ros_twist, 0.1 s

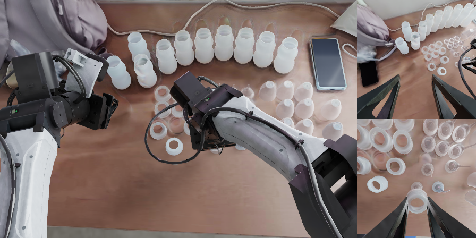R 303 20 68, 19 0 -98, 19 -98 3, 37. L 331 259 202, 59 -18 -79, -31 -95 -1, 63. Camera 3 9 839, 41 12 -91, 7 -99 -10

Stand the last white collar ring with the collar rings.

right_twist: {linear: {x: -0.088, y: 0.097, z: -0.061}, angular: {x: -0.06, y: 0.01, z: 1.38}}
right_gripper: {position: 0.000}
left_twist: {linear: {x: 0.000, y: 0.000, z: 0.000}, angular: {x: 0.00, y: 0.00, z: 0.00}}
left_gripper: {position: 0.064}
